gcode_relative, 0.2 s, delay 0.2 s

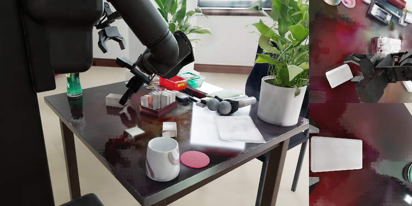R 254 140 28, -32 44 -84, 79 61 1, 69. L 288 272 213, 11 -41 -90, -96 -28 1, 106. Camera -310 -865 475, 54 75 -37, 81 -59 0

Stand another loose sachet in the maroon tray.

T1 G91 G1 X0.2 Y-0.1 Z-0.6 A-0.4 B0.2 C-0.3 S44.2
T2 G91 G1 X0.0 Y0.0 Z0.0 A0.0 B0.0 C0.0 S106.5
